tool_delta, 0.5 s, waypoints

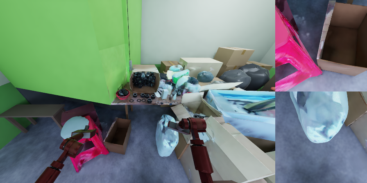R 310 659 426, 19 88 44, 92 0 -39, 74. L -414 718 459, -2 68 74, 100 1 2, 74. Base. Head 0 34. Camera 748, 0 55 83, 100 0 0

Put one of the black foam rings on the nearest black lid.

R499500500500500500500 L500500500500500500500 B524492526
